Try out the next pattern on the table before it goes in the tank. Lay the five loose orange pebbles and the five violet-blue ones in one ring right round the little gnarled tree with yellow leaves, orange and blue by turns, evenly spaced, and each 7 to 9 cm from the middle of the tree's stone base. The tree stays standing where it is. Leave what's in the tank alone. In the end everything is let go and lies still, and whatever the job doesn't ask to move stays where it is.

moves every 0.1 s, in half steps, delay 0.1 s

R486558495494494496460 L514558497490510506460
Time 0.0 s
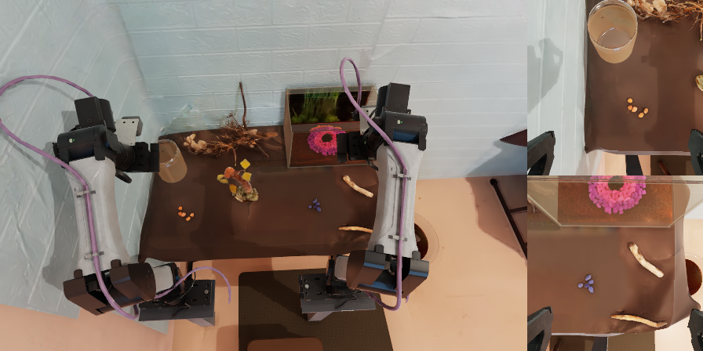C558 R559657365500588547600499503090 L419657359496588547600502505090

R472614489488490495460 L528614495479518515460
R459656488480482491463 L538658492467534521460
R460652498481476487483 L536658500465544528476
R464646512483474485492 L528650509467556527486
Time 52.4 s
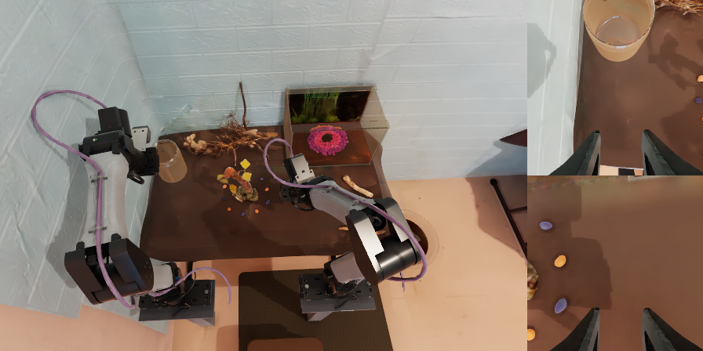C558 R519718368486587547599516499027 L417675365495591540599500512027

done
